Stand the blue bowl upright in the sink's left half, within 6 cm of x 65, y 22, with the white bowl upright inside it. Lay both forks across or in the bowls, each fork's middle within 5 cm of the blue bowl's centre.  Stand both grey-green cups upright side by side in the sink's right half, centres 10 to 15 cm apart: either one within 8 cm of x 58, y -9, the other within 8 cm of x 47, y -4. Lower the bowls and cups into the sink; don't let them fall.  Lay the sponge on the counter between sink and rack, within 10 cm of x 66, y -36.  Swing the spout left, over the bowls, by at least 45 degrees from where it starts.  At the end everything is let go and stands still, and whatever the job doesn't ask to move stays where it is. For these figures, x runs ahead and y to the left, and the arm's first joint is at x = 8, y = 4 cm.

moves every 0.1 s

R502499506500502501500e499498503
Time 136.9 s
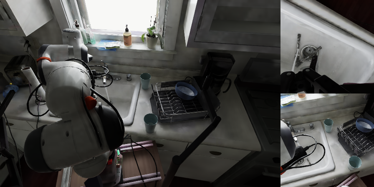C546 R416653408488599497407487466088e463582298

R510496521500506502500e495492512
R525493546501514505500e489483525
R548491575502523507500e483474543
R579493600503533507500e479467561
R567497580501526504500e483472554
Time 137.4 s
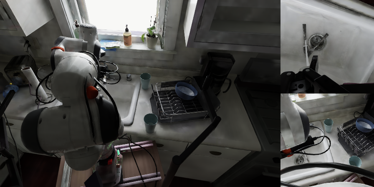C546 R429651426479598504403480486088e460578305

R594503587501531503500e485472567
R626510590502537500500e490474578
R606508571501530499500e493481563
R643517566501536496500e498484574
R601513544500525496500e500490555
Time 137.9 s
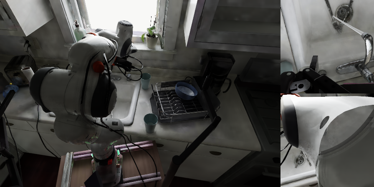C546 R469655451481597515406477524088e457570326

R641519538500533492500e505493565
R604514525500524493500e504496548
R647519513500531490500e510499559
R608514507499522492500e508501545
R643518492498528488500e514504553
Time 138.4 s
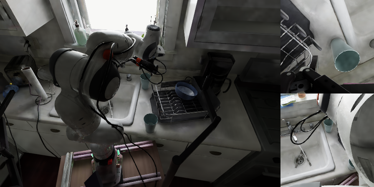C546 R513661457494598521418483555088e460569343

R602513493498520491500e511504541
R627515479497524487500e516507546
R634514466496525486500e520510547
R605510472496520488500e516509537
R595508469496518489500e516510534
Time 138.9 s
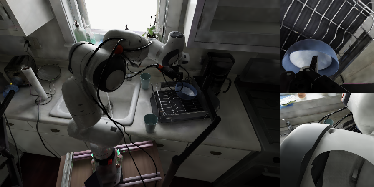C546 R556667446512598518435494576088e465571355

R567504479497512491500e512508526
R543500490498508493500e508506518
R523498498498505495500
R511497504499502497500
R507497504499502497500
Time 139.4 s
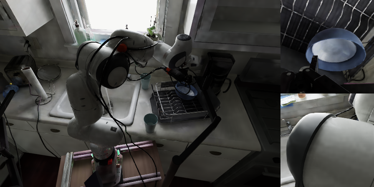C546 R568668442519597514441499581088e467573360

R506497503
R505498502
R504498502
R503499501
R502500500
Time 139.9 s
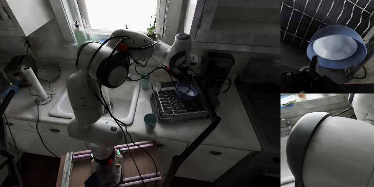C546 R569667442521597514442501582088e467573361

hold
hold
hold
hold
hold
R506506496500506503460
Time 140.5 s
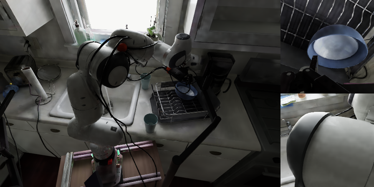C546 R570667442521597513443501582086e468573362

R512512492500513506460
R518519489500519510460
R521524488501522513466
R523526488500524514477
R524526488500525514487
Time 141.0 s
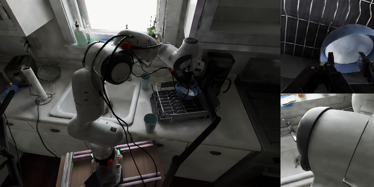C546 R576674437515598510464496593041e471576368

R523527490500526514500
R522527492501526514500
R519527494501523513500
R516527496501520512500
R512525498501513510500
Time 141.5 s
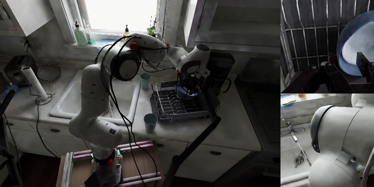C546 R584683433506600507493494600040e478583378

R508524500501507507500
R505523502502503506500
R502523503502502505500
R501523504503501505500
R501523505503500504500
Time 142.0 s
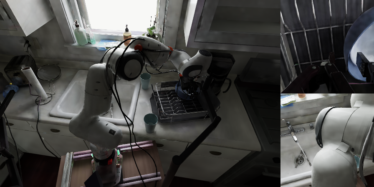C546 R587691432503600504498496600040e481587383

R501518506504500503500
R501513506504499503500
R500508506504499502460
R500504505505499502460
R500503505505499502464
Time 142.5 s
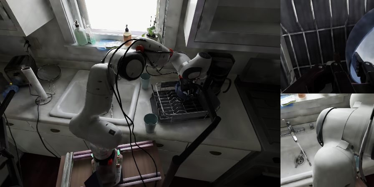C546 R587695432502600504499496600021e482589385

R499502505505499503474
R499503505505498503485
R500502503504498502495
R499501502502499502500
R499500502
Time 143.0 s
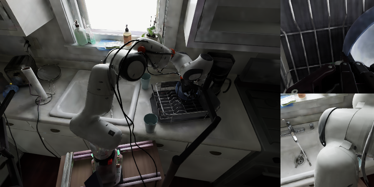C546 R588696433501600508498492600004e484589384

R498499502
R498499502
R498499501
hold
hold
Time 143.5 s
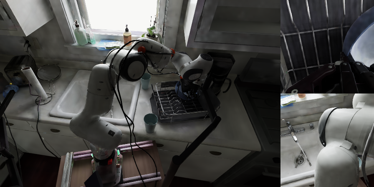C546 R587696434500600508498492600004e484589384

R497488499
R496478499
R489461498501500497497
R481447497502501494497
R465439495505501489497
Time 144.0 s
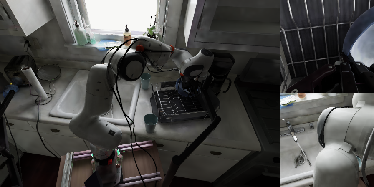C546 R587687435503600509496491600004e481586380

R450439494507502484497
R441446492510501482497
R434455492512501483497
R438468493512500487497
R446477494511499490497
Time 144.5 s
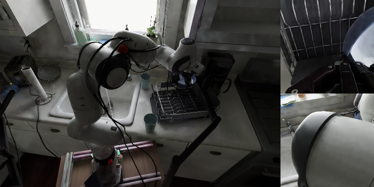C546 R575668434524596514496487599004e468572359

R460488496509499494497
R472495499507499496497
R481499502506499498497
R487501504504499498497
R489501504504500498497
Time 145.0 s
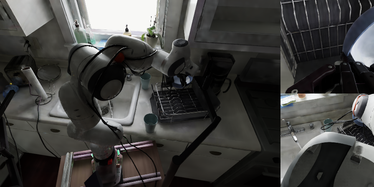C546 R569666432527595519494482598004e465570347

R490500505503500498497
R491500503503500499497
R493499501
R497498499
R500499498
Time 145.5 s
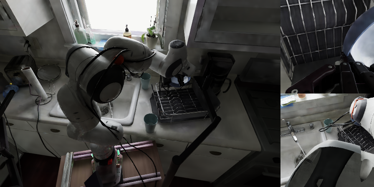C546 R566666433528594521494479598004e464570344

R502499498
R503500499
R503501500
R502501501
R502501501
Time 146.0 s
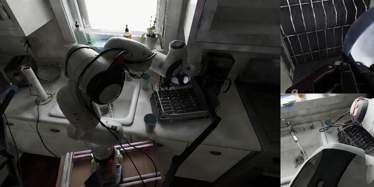C546 R566665433527594522494479598004e464570344

R502501501
R502501501
R503501501
R503501500
R503501500
R502500501
R502500501
R502499501
R502498501
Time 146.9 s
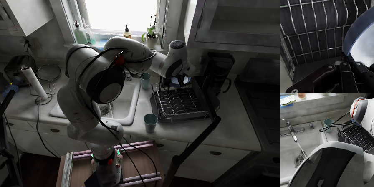C546 R566666433528594521494480598004e464570344

R502498501
hold
hold
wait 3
R488500502500498500497
R478500504500496500497
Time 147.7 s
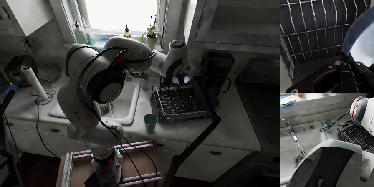C546 R567665433528594521494480598004e464570344

R463500507500494500497
R450501508500493501497
R441500508501492501497
R448498503502494501497
R448497501502494501497
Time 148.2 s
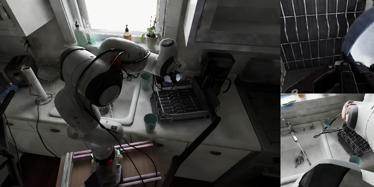C546 R554666439527594522485482597004e462569340

R447497500502494501497
R443498501502493501497
R450498499502494502497
R449499499501494501497
R449498499501494501497
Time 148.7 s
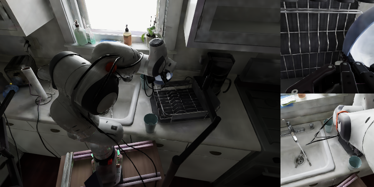C546 R539666442525594525478480595004e460569333

R444499500500493501497
R452499499500495501497
R451499498500495501497
R449499498500494501497
R445499498500493501497
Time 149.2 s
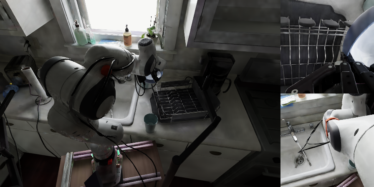C546 R523666446522593528470480593004e457570328

R453499496500495501497
R452498496500495500497
R451498496499494500497
R447499497499493500497
R455499496499495500497
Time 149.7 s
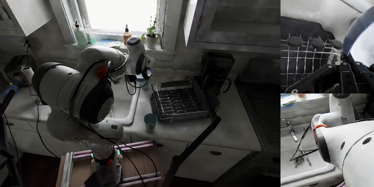C546 R507666449520593530462479590004e456570324

R455500496499495500497
R454500496499495500497
R449500497499494500497
R456500495500495501497
R455499495500495501497
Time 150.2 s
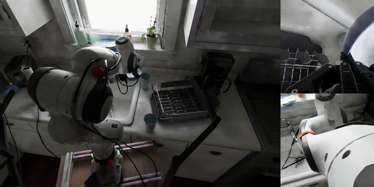C546 R492666452518593531455480587004e455571322

R454499495499495501497
R449500497499494501497
R456500496499496501497
R455501496499496501497
R455501496499495502497
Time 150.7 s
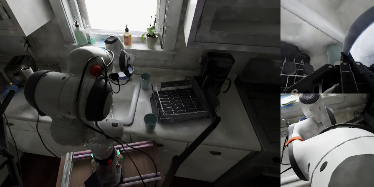C546 R477665455516593533448480583004e455571321

R450501497499494502497
R458501495499496502497
R457501496499496501497
R456502496499496501497
R452502498499495501497
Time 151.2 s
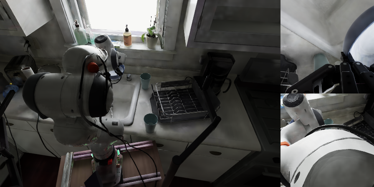C546 R462665458513593534441479578004e455571322

R460503497498496501497
R460506499498496501497
R459509501498495501497
R454510504498494501497
R461509505499496501497
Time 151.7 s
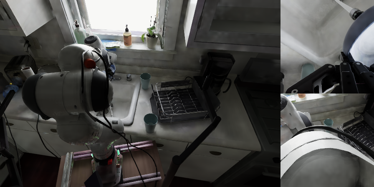C546 R446667458510593534435480573004e454570324

R461511508499495501497
R461514510500495501497
R456517511500494501497
R463516510500495501497
R463520510500495501497
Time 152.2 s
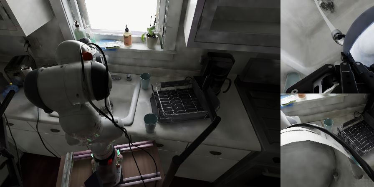C546 R433671461507593535429481567004e452569331

R464523510500495502497
R461527511500494502497
R467523509499496501497
R468527509499496501497
R468530510500495501497
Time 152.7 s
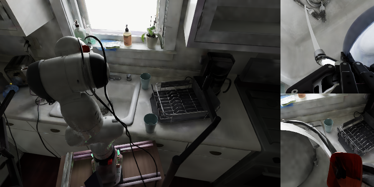C546 R421680464504594535424480561004e450568341

R467534510500494501497
R473530508500495500497
R475533508500495500497
R475535509500495500497
R473539509500494500497
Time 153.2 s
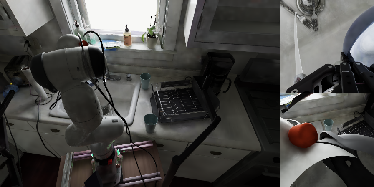C546 R411691466500594535419480555004e446569353

R478533508500495500497
R479536508500495500497
R480539508501494500497
R479543507501494500497
R482537505500495501497
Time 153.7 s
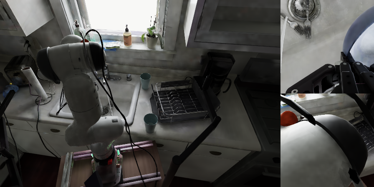C546 R404705468498594535415480548004e442573366

R485540505
R487541506
R487545506
R489538504
R491541504
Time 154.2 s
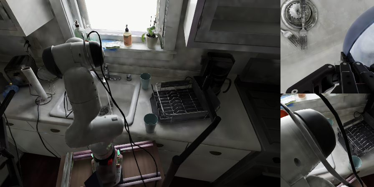C546 R399719469497594534414480547004e437579379

R492543504
R494547504
R495540502
R496542502
R497543502
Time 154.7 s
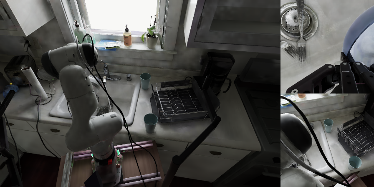C546 R398734470497594534414480547004e427588389

R498544502
R498540501
R498537500
R499531500
R499525501
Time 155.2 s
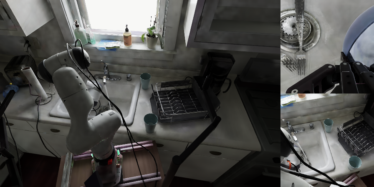C546 R398747470497594534413481546004e416598394

R500520501
R500516501
R500514500
R501512499
R501511498
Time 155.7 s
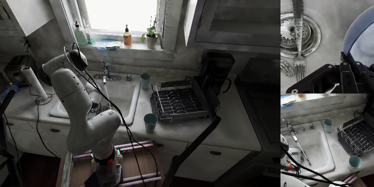C546 R397753471497594535413481545004e411604396

R501511498
R501510498
R501507498
R501505497
R501502497
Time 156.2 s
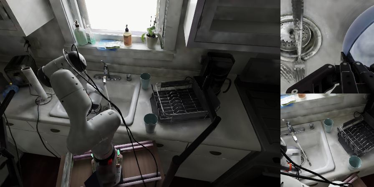C546 R397756471497594535413481545004e409606397

R501501497
R502500497
R502500497
R502501497
R502501496
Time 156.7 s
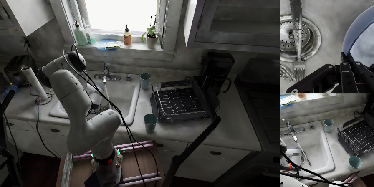C546 R397756471497594535414480546004e409607397

R501501496
R501500496
R501499496
R501499497
R501498498
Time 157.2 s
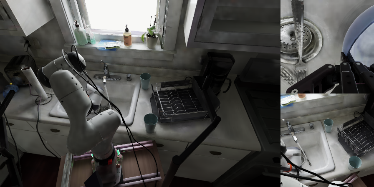C546 R397756470497594535414480547004e409607397

R500498499
R500498500
R500498500
R500498500
R500498500
R500498500
R500498500
R500498500
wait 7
R500503500
R500506500
R500508500
R500511501
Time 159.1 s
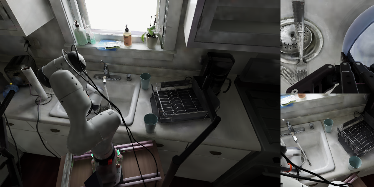C546 R398756470497594535414479547004e409607397

R500514501
R499515501
R499517501
R497518502
R497518503
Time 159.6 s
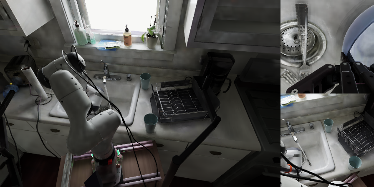C546 R398758469498594534415480548004e408608397

R496518505
R496518506
R496519506
R496522506
R500500500500500500497
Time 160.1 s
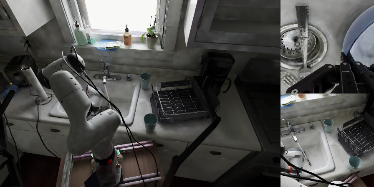C546 R399760469497594534415479549004e407609398

R500500500
hold
hold
R500500499500500500519
R500500499500500500519
R500501499500500500517
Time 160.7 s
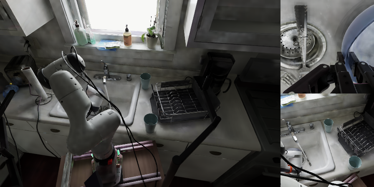C546 R398759469496594534415479549019e407609398

R501502499500500500507
R502503498
R501503499
R501503500
R500502500
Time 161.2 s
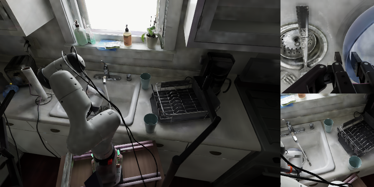C546 R399759468496594534415479549023e408609398

R500502501
R499502501
R499502501
R501491500
R502480499
R512480495498501499509
R520480489496502498509
R528491485495503497506
R531501483494503496500
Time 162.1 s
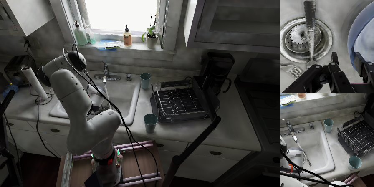C546 R403756467498594533417480552032e410605397

R523504486495502497500
R520507488495501497500
R517506491495501497500
R517507492495501497500
R515506493496501498500
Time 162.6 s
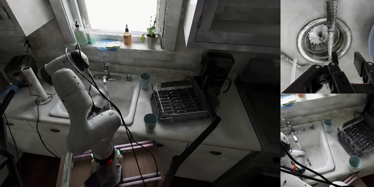C546 R411759463502596530418485555032e413605398

R513503495496500498500
R512501496496500499500
R511499497497500499500
R511496498497500499500
R511494499497500498500
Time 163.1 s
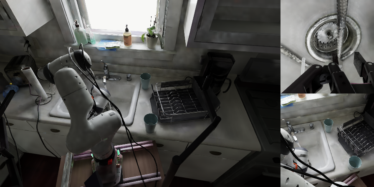C546 R415760462503596528419486556032e415605400

R509494498497500498500
R506493498497499498500
R504493499
R502493498
R502494499
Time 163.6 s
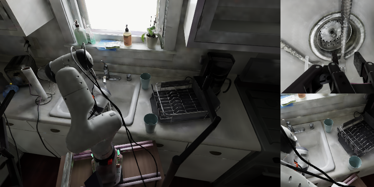C546 R416760462504596526419487557032e417604400

R502494499
R502494499
R502494500
R501495501
R501497500
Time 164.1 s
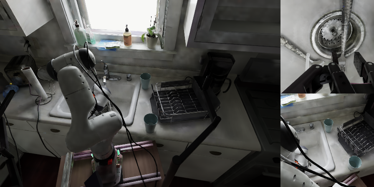C546 R417758462504597525418489556032e420602400

hold
R499502498
R499503498
R500503499
R500502500
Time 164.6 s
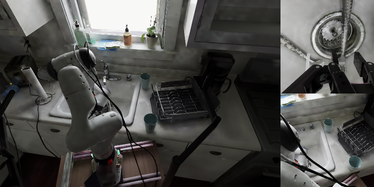C546 R417758462504597525418489556032e420602400

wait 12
R499500502
R499509506
R499518509
R499527513501500501500
R498533515
R497531514
